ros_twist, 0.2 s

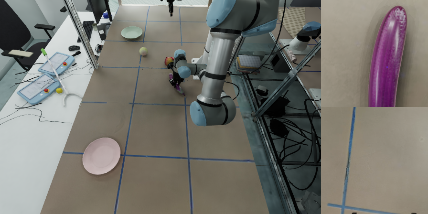R 324 -519 223, -6 2 -100, 12 -99 -2, 76. L 271 219 19, 0 0 -100, -87 -49 1, 32. Camera 369 1114 1016, 2 -56 -83, -100 -3 0

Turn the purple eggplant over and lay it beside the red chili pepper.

right_twist: {linear: {x: -0.004, y: 0.056, z: 0.002}, angular: {x: 0.00, y: 0.00, z: 0.00}}
right_gripper: {position: 0.076}
left_twist: {linear: {x: 0.000, y: -0.001, z: 0.052}, angular: {x: 0.00, y: 0.00, z: 0.00}}
left_gripper: {position: 0.000}
